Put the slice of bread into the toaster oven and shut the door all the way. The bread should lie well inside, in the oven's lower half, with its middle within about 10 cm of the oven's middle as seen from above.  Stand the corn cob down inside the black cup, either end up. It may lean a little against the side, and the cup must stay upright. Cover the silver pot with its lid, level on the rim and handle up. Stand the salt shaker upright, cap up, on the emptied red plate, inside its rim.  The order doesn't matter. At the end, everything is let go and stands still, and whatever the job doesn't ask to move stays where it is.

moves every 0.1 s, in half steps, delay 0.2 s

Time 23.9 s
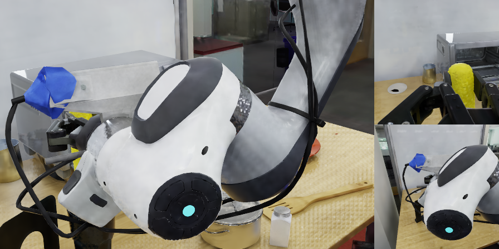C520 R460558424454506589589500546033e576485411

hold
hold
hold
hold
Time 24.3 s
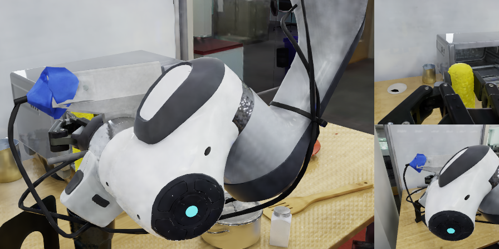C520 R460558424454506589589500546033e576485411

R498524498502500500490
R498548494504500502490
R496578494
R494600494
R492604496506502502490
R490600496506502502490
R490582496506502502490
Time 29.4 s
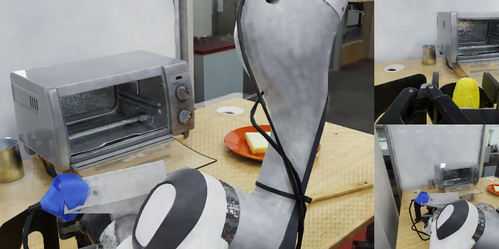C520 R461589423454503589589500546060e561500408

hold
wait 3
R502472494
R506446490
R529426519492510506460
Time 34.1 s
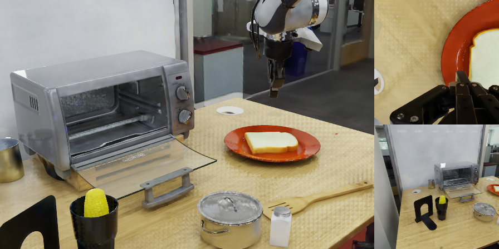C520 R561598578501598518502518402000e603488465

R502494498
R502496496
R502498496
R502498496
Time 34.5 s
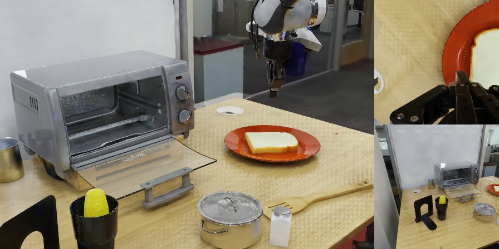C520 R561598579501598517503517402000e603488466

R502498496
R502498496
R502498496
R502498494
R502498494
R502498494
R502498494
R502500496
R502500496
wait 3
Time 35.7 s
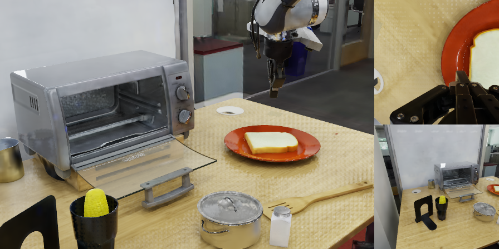C520 R561598578501598517503517402000e603488466

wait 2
R498530504
R496558506
R495596512
R491626518
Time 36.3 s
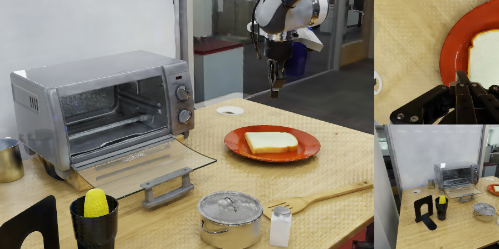C520 R561599577501599517503517401000e603488466

R491630518
R491620518
R492588508
R492560498
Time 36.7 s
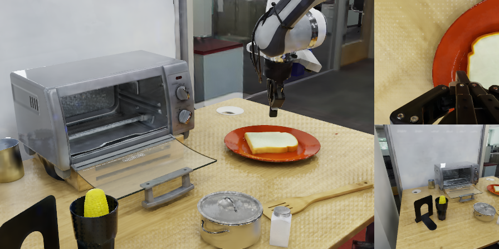C520 R561612577501599516503516401000e601492470

R491536480
R490522461
R487514441504504498500
R487504425504506498500
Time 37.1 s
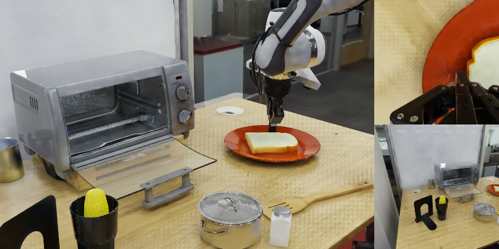C520 R561624575500599516504516401000e600496473

R490496415504506498500
R494492414504504496500
R498490412504504496500
R500490414506504496500
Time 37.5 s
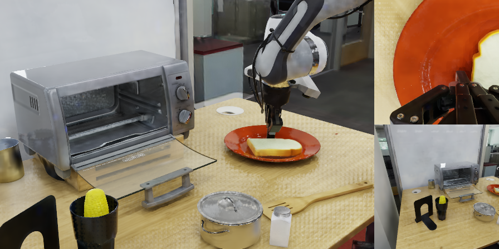C520 R558626566499599515503515401000e599493470

R502490420506504496500
R503492426506504496500
R503492440506504496500
R502492452506504498500
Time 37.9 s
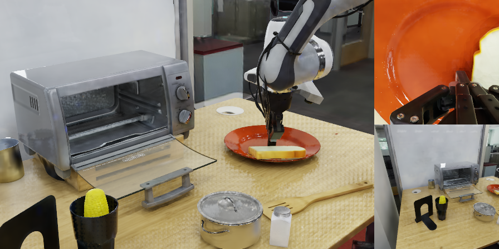C520 R557626551500599515503515401000e599488463

R503492472506504498500
R503492488506504498500
R504462504506504496500
R501432512506502496500
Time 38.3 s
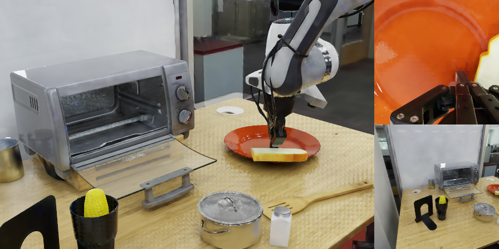C520 R557626543500599515503515401000e600484459

R495394488520510495540
R492366456534516492540
R489388427543520490540
R486420407544522494540
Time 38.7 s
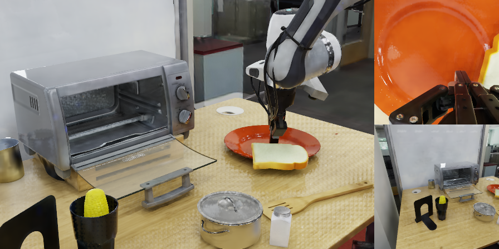C520 R556618544501598521502520402007e602481454

R488454403542522496531
R490472413544522498522
R490482417548524498513
R491482438548524498500
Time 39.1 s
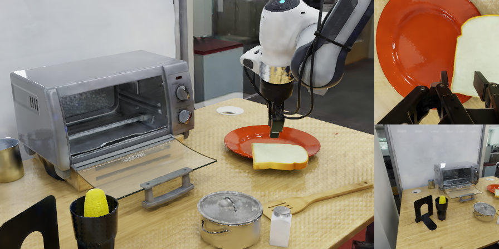C520 R554607531508591541496541409044e607474439

R483480427558526497500
R482478449548522498500
R478512453554520498500
R480546463558520499500
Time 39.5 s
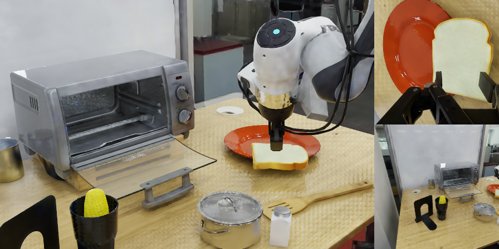C520 R553607517517580558489560421053e608472433

R481568483550518500500
R476584499540512502500
R471562517526506503500
R469534531518504505500
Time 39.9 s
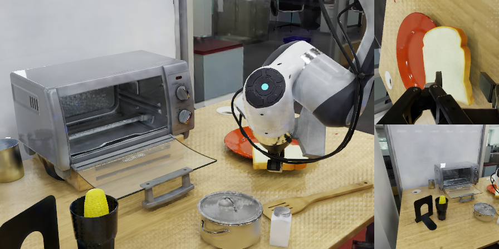C520 R554613508526564573485577438053e601474433

R464508532514500507500
R463494530512498507500
R467490527512498507500
R471490525510498506500
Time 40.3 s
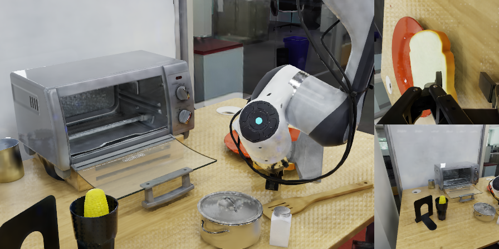C520 R554620508528560575484580442053e592478437

R475496519508498504500
R483500511
R492504506
R498504502
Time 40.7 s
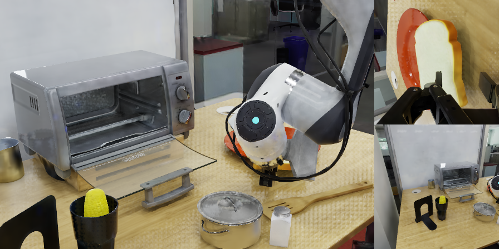C520 R551618511526558577482581445053e591479437

hold
hold
R502498500
hold
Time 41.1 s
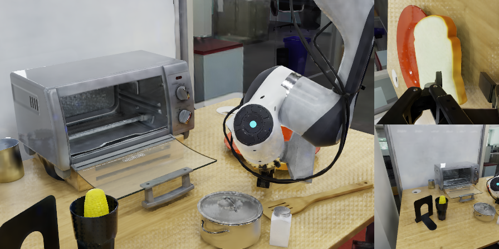C520 R550619511526557578482582446053e590479438

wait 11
R511502513
R523508525
R528510537
R532516542
R528518541
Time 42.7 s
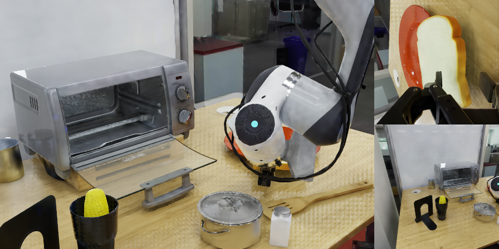C520 R551619514526556579483583447053e590479438

R524518539
R515518525
R505518514
R500504510496502502460
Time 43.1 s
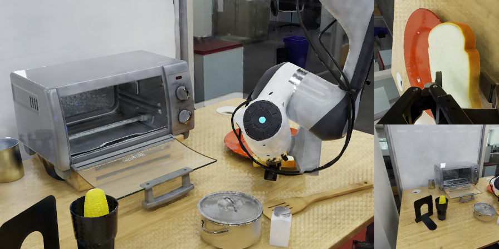C520 R555618520526556579483583447053e591479440

R500490510496502502460
R501474512496502502460
R503460514496502502460
R507454512496502500470
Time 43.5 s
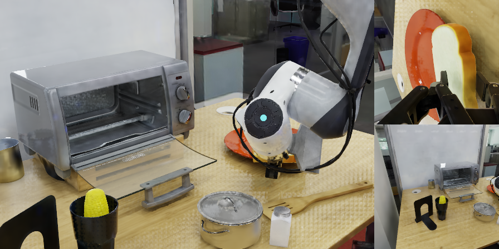C520 R556618521526556579483583447035e592479440

R510454508494502500480
R514470501492502500489
R514488495492502500491
R516500491492502500491
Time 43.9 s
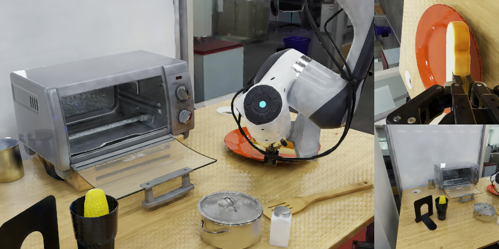C520 R554611524525554580482584449010e595477438

R514506491492504498491
R510482492494496498491
R504456492498488500491
R473420483506470500491
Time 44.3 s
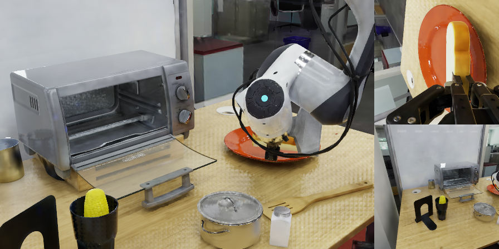C520 R555609524525555580482584448010e598476436

R443394473512454503491
R404408456516444503491
R376430442518442503491
R357460433520442501491
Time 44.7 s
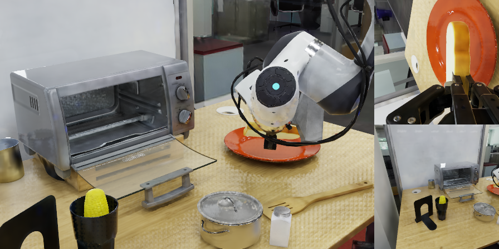C520 R549599523513552584489585449010e604473432

R347484433518444503491
R341498437518448505491
R336502443518450505491
R328506448518450507491
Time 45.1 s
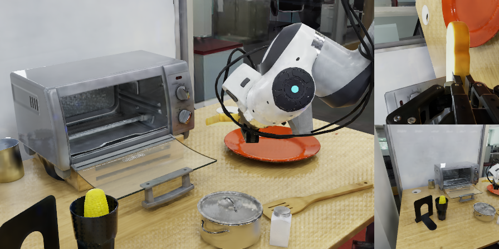C520 R529591513485544589504590456010e607472427

R324508452520450507491
R326510452518452507491
R328514452518454507491
R356514461514462507491
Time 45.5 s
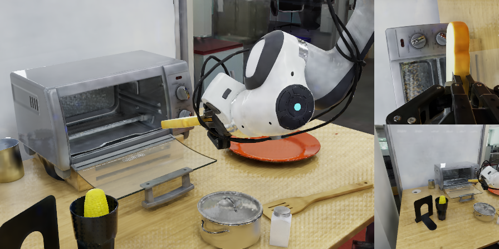C520 R506589504460535585514594467010e601473428

R381516469510470506491
R423518482504482506491
R452516492502490506491
R470514497500496506491
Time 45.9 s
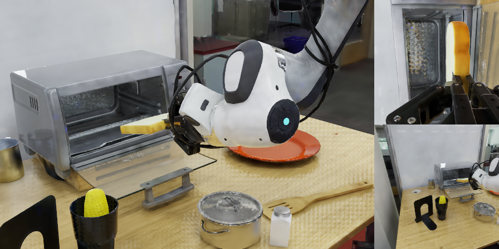C520 R487589498444529578519596478010e593476430

R478514497
R480512497
R482512497
R484512497
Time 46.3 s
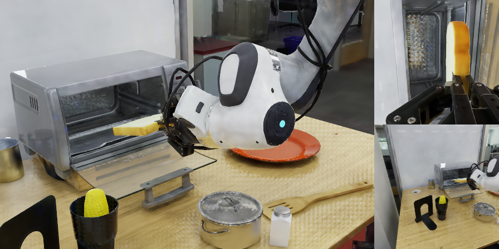C520 R484589497442528576519596479010e591477431

R488510499
R494506500
hold
hold
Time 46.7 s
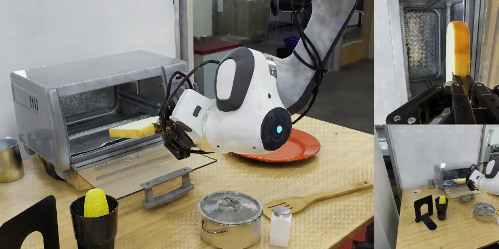C520 R482590497441527576517596479010e589478432

R502496500
R502496500
R504498500
R504498500
R504498500
R504498500
R504498500
R504498500
R504498500
R504498500
R504498500
R504498500
R504498500
R504498500
R483502523
R460506544
R430510577
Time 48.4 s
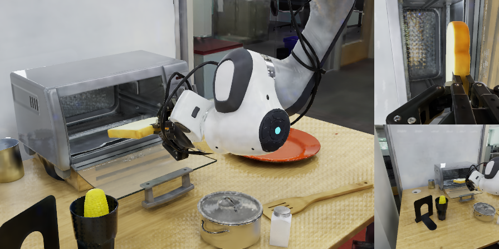C520 R482591497441527576517596478010e589479432

R403524600
R387538611496500496491
R379550617496498494491
R385552605496498492491
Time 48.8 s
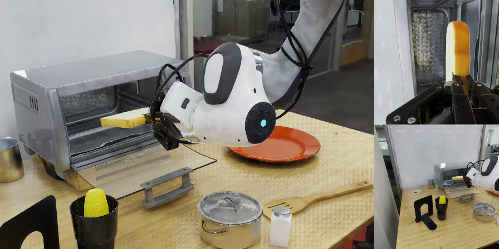C520 R477588504441524577514597480010e586480435

R394552591496498492491
R406546578498496492491
R417542568498496492491
R425538561498496492491
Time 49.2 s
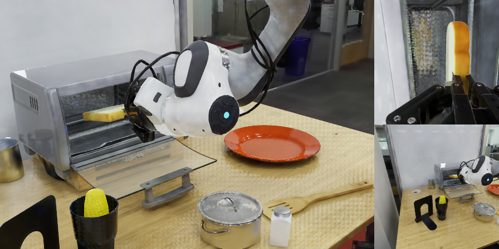C520 R462590521441525577514597479010e576490443

R431538557498496492491
R448536540498498494491
R463534524496498494491
R475534511496498494491
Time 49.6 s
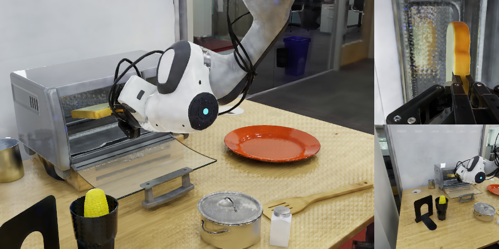C520 R454591529441525577514597480010e571496448

R482530505496498492491
R486528503498498492491
R488526503498498492491
R490524504
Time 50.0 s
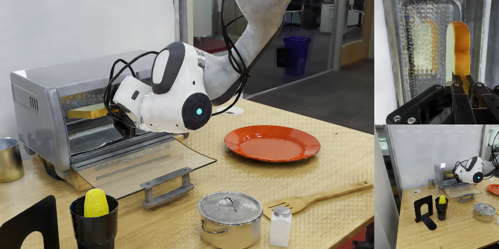C520 R452592531441525577514597479010e569499450

R494518504
R496510502
hold
hold
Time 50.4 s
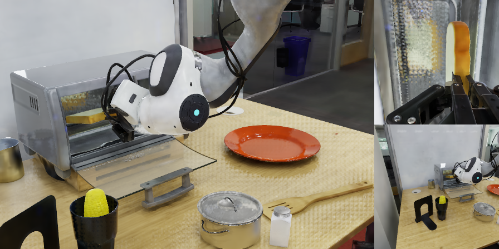C520 R450595532440527576517596479010e568501451

R502496498
R502496496
R502498496
R502498496
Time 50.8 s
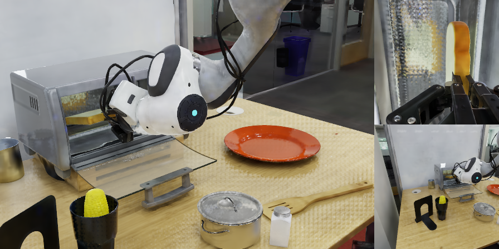C520 R450596532441528576518596479010e567502451

R502498498
R504498498
R504498498
R504498498
R504498498
R504498498
R504498498
R504498498
R504498498
R504498498
R504498498500500502518
R502496500500500502518
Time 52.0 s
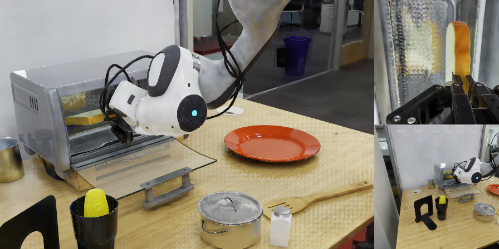C520 R450596532441528576518596479010e567502451

R502496500500500502517
R500498500500500502508
hold
hold
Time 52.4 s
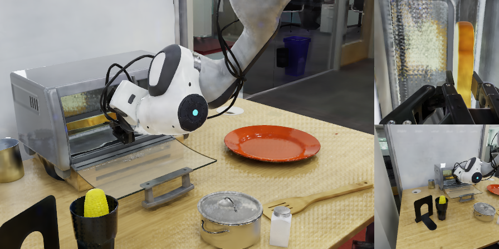C520 R450595532441528576518596479027e567501451

hold
hold
hold
hold
hold
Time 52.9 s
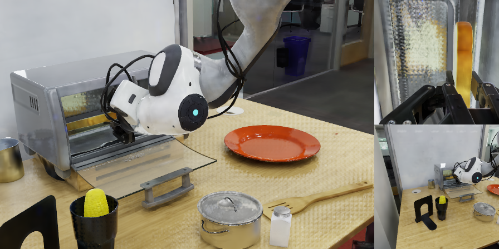C520 R450596531441528576517596478027e568501450

R511488486
R523478471
R543470444
R558462421
R579458393
R594456374498500498500
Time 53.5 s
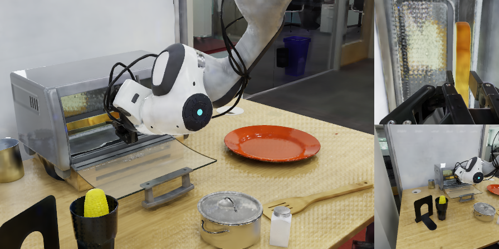C520 R453594528441528576517596478027e570498448

R595470352490502492540
R589482340483504485540
R568502331473506477540
R548518326465504468540
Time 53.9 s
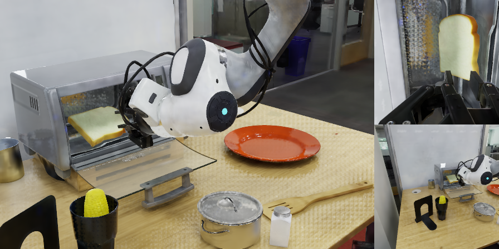C520 R463591510441531574518595475034e578487440

R530532327460502464540
R518538331458500464531
R504564364463498470522
R495586394471496475513
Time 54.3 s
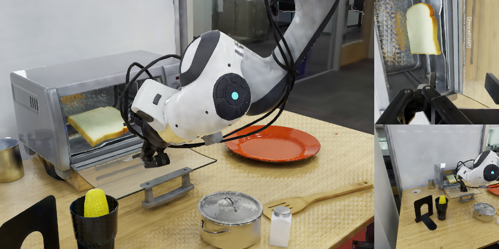C520 R471595484450552569529586457071e585480432

R484602447481496483500
R471612485487496487500
R451592518490496492500
R428568537492496498500
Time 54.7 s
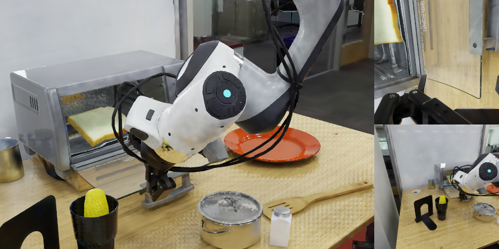C520 R474606469456565562537576447089e583481430

R418536546494496502500
R418518546494496502500
R433492531494494502500
R447470516496492500500
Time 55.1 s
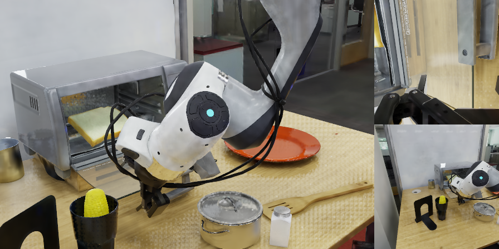C520 R471615472459567562539574445089e576487433

R460454504496492500500
R470442497496494498500
R474420499494494498500
R474400503494494498500
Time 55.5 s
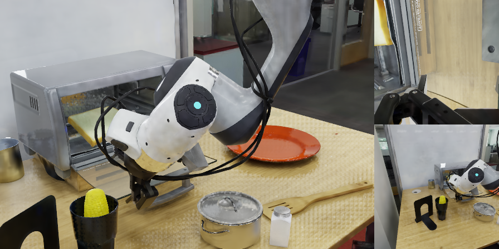C520 R465612477458566562538575445089e574488435

R465378512496494500500
R459358522498494502500
R448352536500494504500
R442352545500494504500
